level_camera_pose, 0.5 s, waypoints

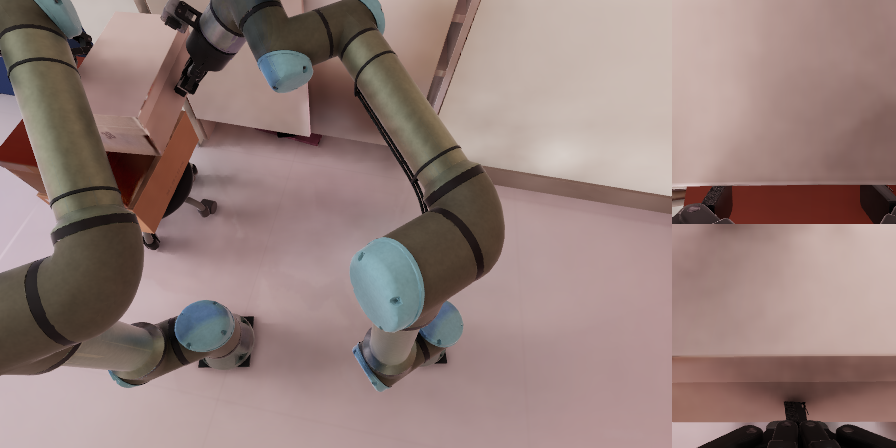R -307 516 592, -67 74 5, 8 0 100, 0. L -472 523 606, 40 87 29, -8 34 -94, 88. Camera 1041, 2 88 48, 100 -2 0
R423629398433574505508500600000 L382631401540587529492534406088

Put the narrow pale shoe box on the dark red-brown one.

R402628399434574508513500599000 L362630404542587527488534407088
